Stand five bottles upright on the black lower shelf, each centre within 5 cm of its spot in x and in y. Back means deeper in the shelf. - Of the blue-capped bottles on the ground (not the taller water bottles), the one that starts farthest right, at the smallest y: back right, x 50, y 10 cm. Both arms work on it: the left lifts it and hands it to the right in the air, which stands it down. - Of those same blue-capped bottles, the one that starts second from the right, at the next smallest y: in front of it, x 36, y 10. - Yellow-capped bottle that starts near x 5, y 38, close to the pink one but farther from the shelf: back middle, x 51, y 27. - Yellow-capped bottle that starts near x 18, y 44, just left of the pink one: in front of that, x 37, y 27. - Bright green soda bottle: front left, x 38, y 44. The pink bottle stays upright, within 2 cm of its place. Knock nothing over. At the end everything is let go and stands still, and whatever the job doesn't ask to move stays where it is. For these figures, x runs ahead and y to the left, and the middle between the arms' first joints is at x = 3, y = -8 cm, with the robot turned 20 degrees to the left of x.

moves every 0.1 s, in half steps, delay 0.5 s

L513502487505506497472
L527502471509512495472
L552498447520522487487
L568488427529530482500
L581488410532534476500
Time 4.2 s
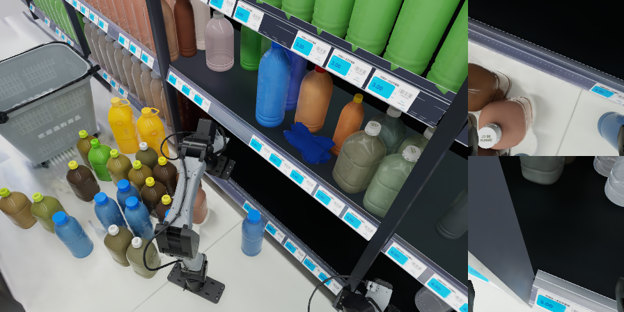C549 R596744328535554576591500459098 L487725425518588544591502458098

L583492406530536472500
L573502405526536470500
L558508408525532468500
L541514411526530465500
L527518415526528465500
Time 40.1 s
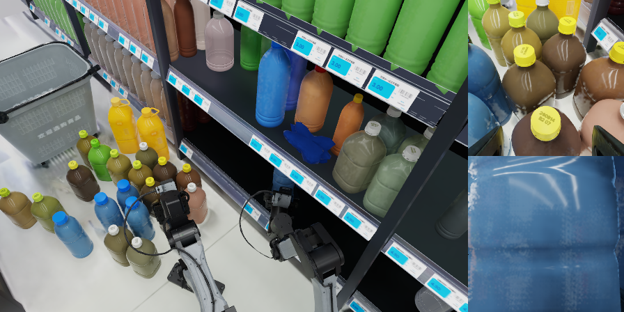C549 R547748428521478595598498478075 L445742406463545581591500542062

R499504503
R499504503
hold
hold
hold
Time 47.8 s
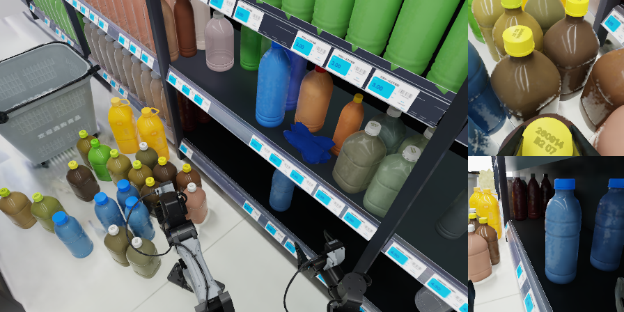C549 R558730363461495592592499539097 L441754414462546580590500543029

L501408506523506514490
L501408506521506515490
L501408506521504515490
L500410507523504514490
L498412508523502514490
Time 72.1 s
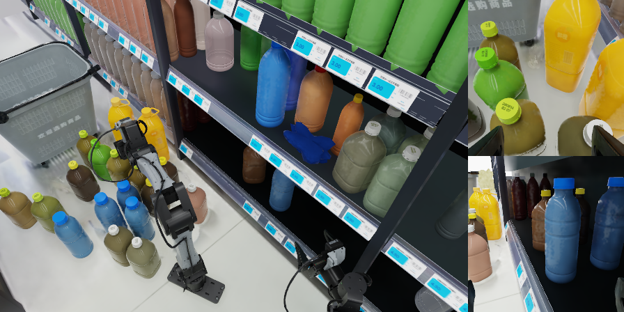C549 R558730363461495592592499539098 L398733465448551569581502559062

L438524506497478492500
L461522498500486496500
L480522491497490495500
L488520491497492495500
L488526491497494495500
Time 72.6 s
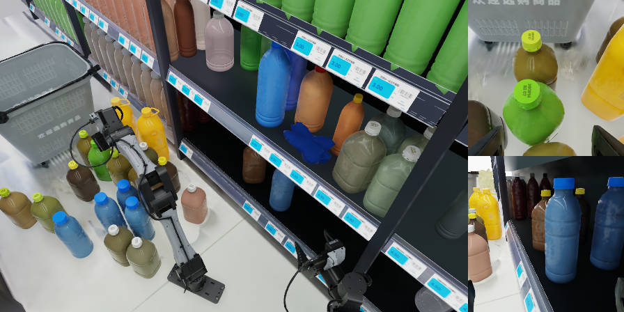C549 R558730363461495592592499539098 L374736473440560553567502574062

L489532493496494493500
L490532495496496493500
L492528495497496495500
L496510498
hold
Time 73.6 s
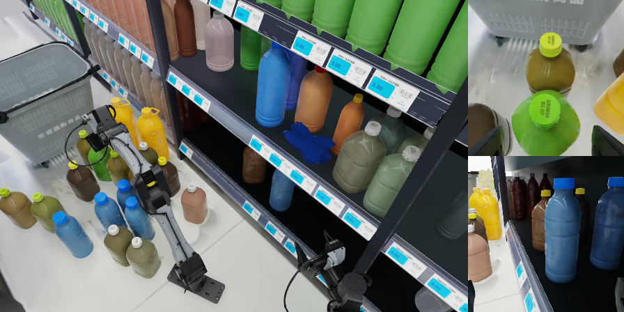C549 R558730363461495592592499539098 L368739474437562547561501580062

L492494498515512524500
L489504509511512517500
L486524518503512508500
L484532524500510504500
L480550529498510501500
L489546523497508499500
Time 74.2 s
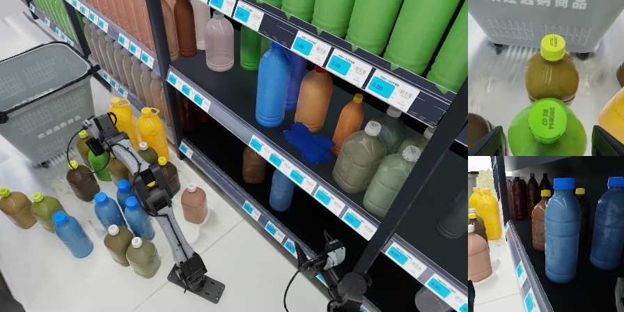C549 R558730363461495592592499539098 L364745475433553552561500579062

L497520518498508501500
L502490515502508503500
L504490514501508502500
L504492514501508502500
L504490514501508502500
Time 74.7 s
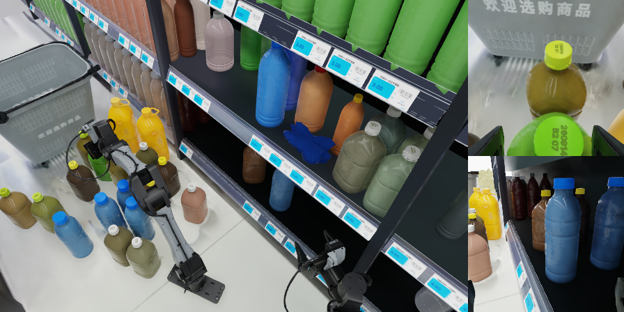C549 R558730363461495592592499539098 L360751477431548554562501579062

L503492512501506502460
L503496508501504502460
L503502505500504500460
L500502500500500500471
L498502501500498500472
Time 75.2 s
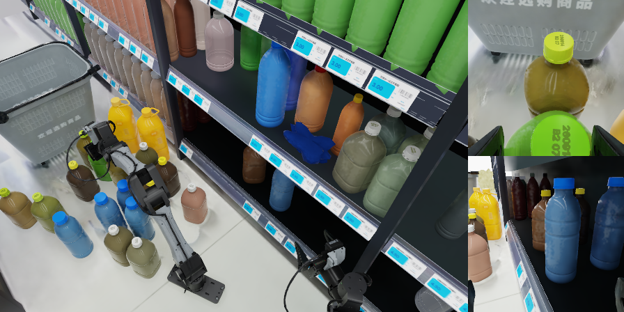C549 R558730363461495592592499539098 L359752478431548555563501578062

L497502499500498500472
L496462498504498502490
L492422495506498506490
L490390492510498508490
L490360487515498512490
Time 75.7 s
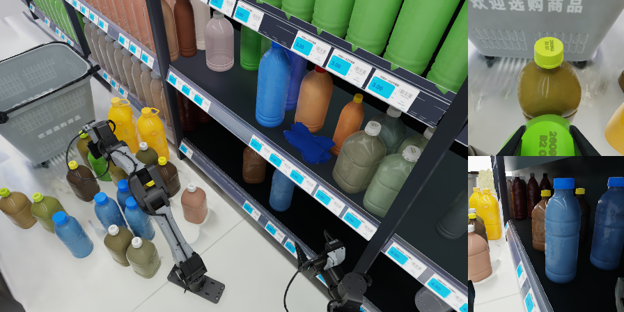C549 R558730363461495592592499539098 L360751479433547557565501576029

L490362487518498514490
L491362489522498520490
L492364491523498521490
L495364491523498521490
L495364491523498521490
L493364493523498521490
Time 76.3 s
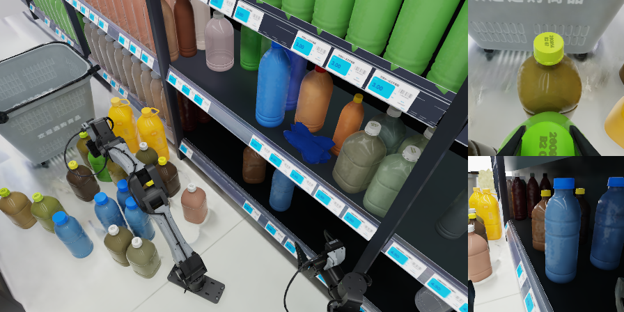C549 R558730363461495592592499539098 L360751479436554555566501575029

L496366493522498520490
L499374494522498520490
L503394493518498514490
L506416491515498512490
L506420491514498510490
L506424491512498511490
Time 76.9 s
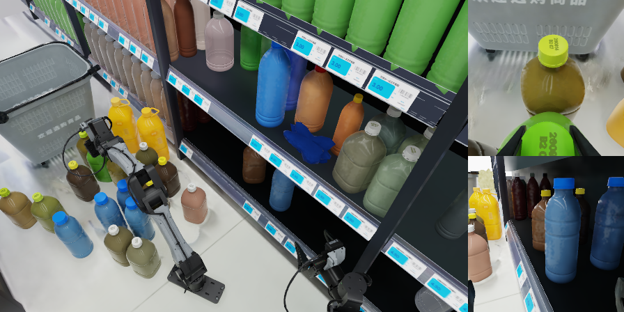C549 R558730363461495592592499539098 L359749479435553555565501576029

L509420488511498510490
L510426486507498507490
L509430485
L511434484499500503490
L517418482503500508490
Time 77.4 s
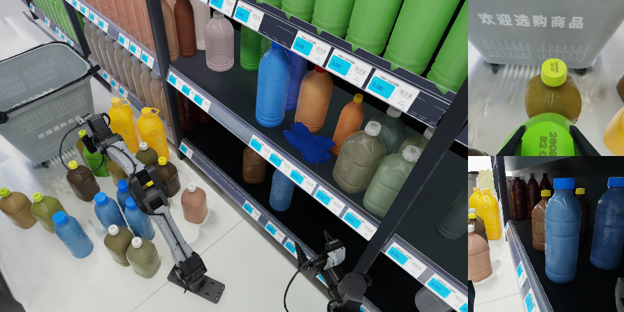C549 R558730363461495592592500539098 L358742479433548557565501576029

L522406479505502511490
L532392476508504514490
L541384475511506517490
L564392467512512516490
L583406463512518516490
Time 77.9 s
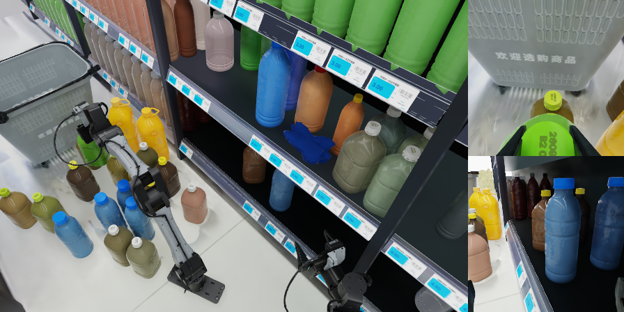C549 R558730363461495592592500539098 L360722476430540560565500576029

L605444454507526512490
L619488457501534506490
L628532475494542499490
L628558498490548495490
L631586522490554495490
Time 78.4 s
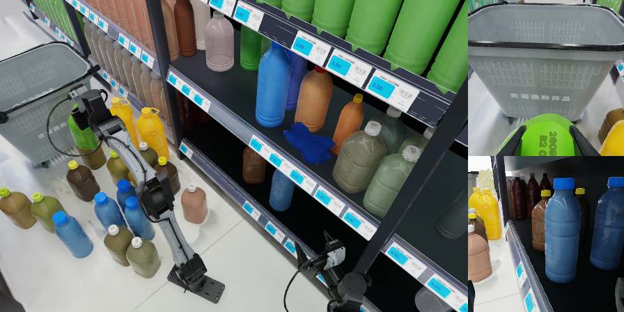C549 R558730363461495592592500539098 L367692467426521564566500575029

L636600538490558495490
L642618551490560495490
L645628559490560495490
L645634568490558495490
L643638571489558493490
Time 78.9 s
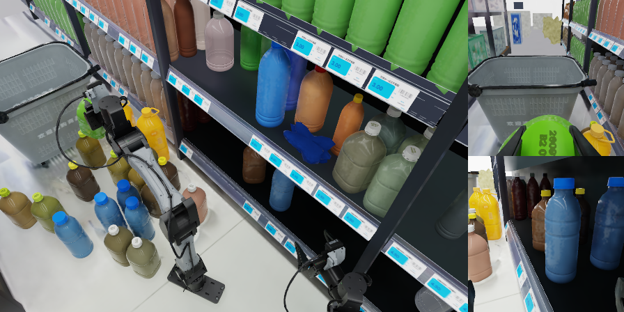C549 R558730363461495592592500539098 L395667446435499576576500565029

L642644577488556491490
L639646581486554492490
L631666593483552492490
L624684602483552492490
L608710614479550492490
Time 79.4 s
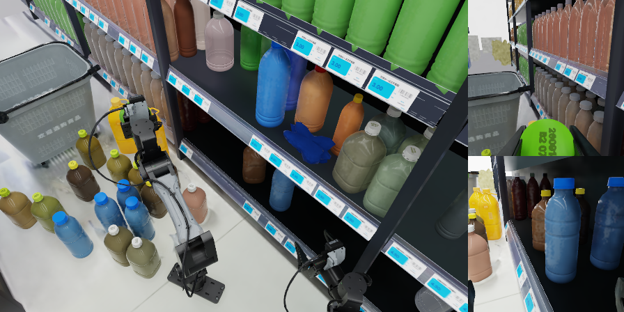C549 R558730363461495592592500539098 L429670443464484592593501536029

L599732622472548494490
L581730626466540495490
L569728622460536496490
L545694599458524497490
L526658573460516496490
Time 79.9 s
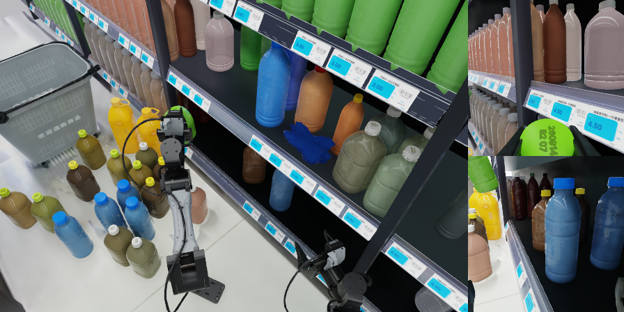C549 R558730363461495592592500539098 L459678446498468595600503503029

L517626553467510497490
L512612549470506497490
L512614549470506497490
L511618552467506497490
L510612550470506497490
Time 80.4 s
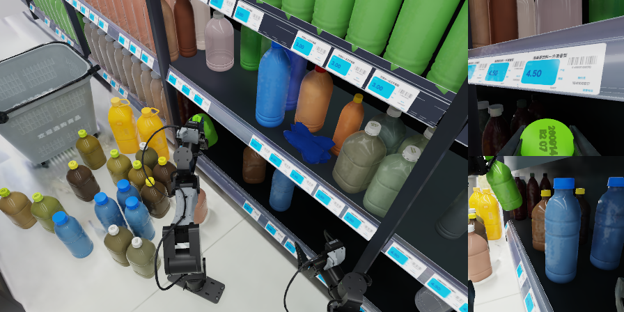C549 R558730363461495592592500539098 L472696457517466593598503482029

L506594543475504497490
L503560528483504499490
L501524513493502500490
hold
L500492500
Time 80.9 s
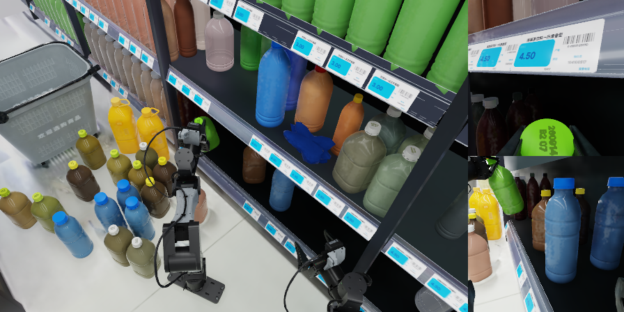C549 R558730363461495592592500539098 L473701459519470593598502481029

L500492500
L500492500
L500492500
L500492500
L500494500
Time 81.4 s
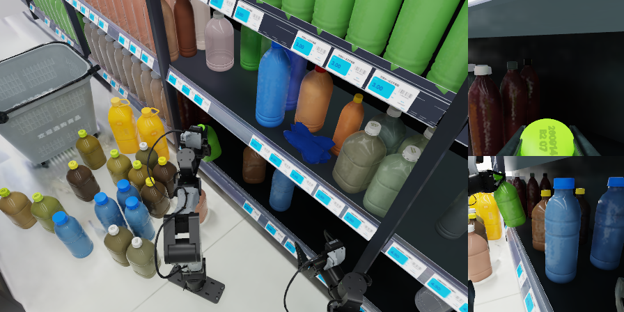C549 R558730363461495592592500539098 L474712463520479596598499479029

L500492500
L500494500
L500494500
L500494500
L515500521506498499490
L531508542511496498490
L550522573503490498490
L555534593490484499490
L549526594474480504490
L540510588466476509490
L526494569469476510490
L520492558475478509490
L506510536484484508490
L495522522490488506490
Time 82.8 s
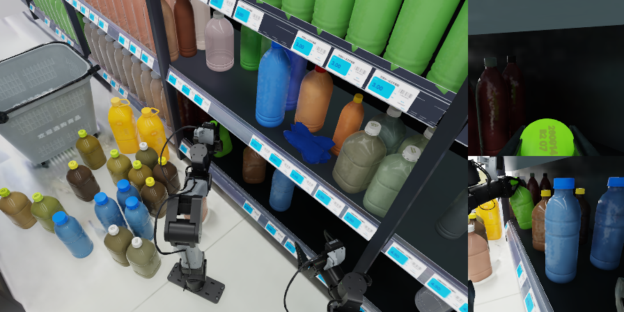C549 R558730363461495592592500539098 L486718474522481596597498477029

L489536512488490507490
L490552511484492508490
L492572510477494509490
L492590510473494510490
L492590510473494510534
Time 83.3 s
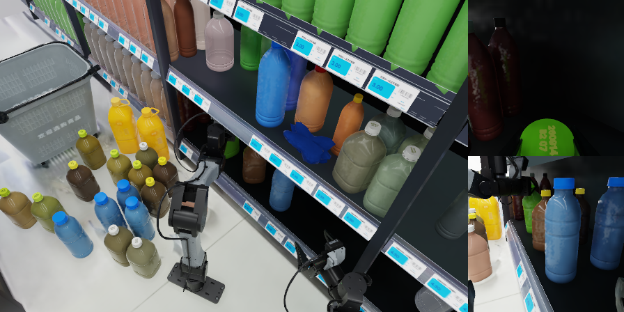C549 R558730363461495592592500539098 L494722486515503599599499485029

L492588510473494510534
L494592509473496510525
L494620506467496511500
L494628506465496512500
L494630506465496512500
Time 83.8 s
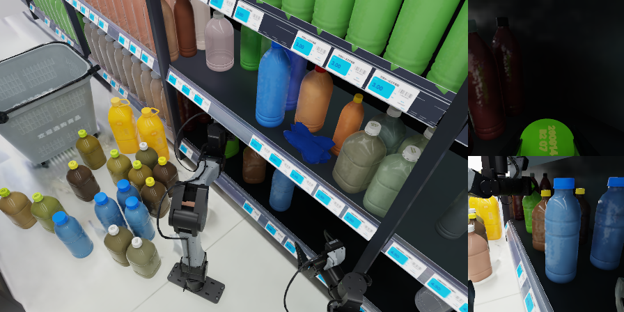C549 R558730363461495592592500539098 L494722487514504599599499487033

L493622481471498511500
L492606453479498508500
L489568417491500505500
L486524386504500502500
L482510365
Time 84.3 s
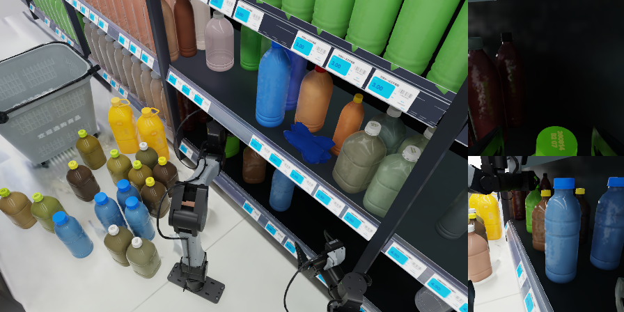C549 R558730363461495592592500539098 L493717487512500599599499488062

L483514355
L484508352501498502500
L482504353501498502500
L482490372507498500500
L482476391511498498500
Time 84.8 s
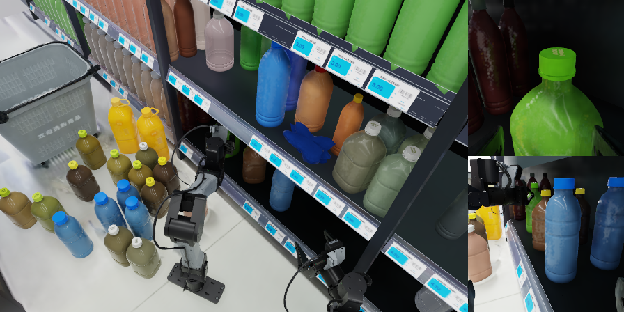C549 R558730363461495592592500539098 L491729474512506599599501488062

L490496438
L494524475495498503500
L500546500489498505500
L502552503487498506500
L503550505487500506500
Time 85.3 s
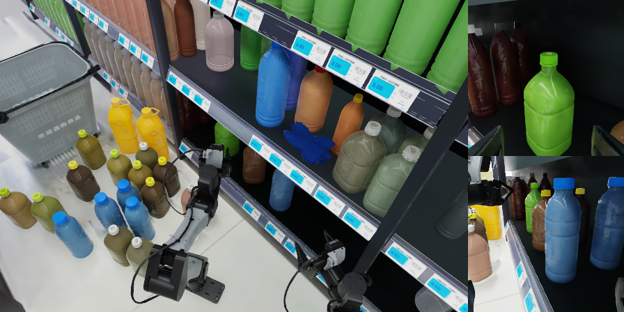C549 R558730363461495592592500539098 L488721443512496599599500488062

L503548505487500506500
L502536503489500505500
L501520502494500501500
L501508502
L501506502
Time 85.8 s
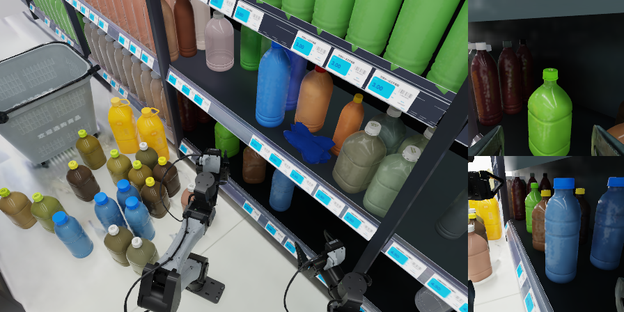C549 R558730363461495592592500539098 L487717438511491599599499489062

L500502500
hold
hold
hold
hold
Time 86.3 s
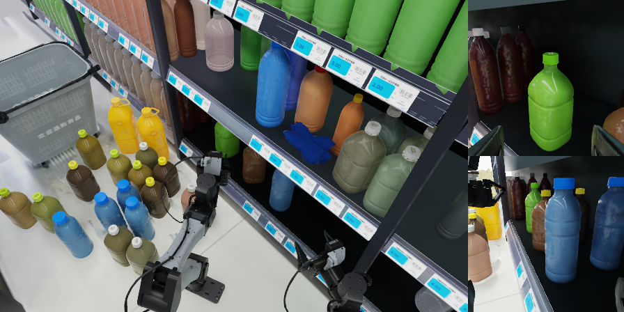C549 R558730363461495592592500539098 L487722438511496599599501489062

hold
hold
hold
hold
hold
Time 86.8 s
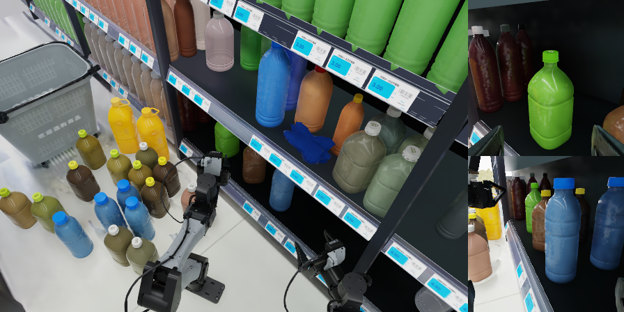C549 R558730363461495592592500539098 L487722438511496599599501489062

hold
hold
hold
hold
hold
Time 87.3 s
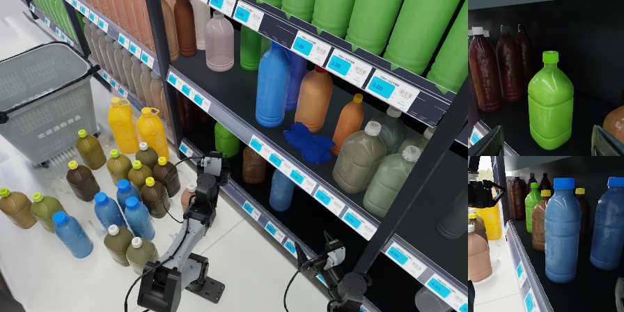C549 R558730363461495592592500539098 L487722438511496599599501489062

done
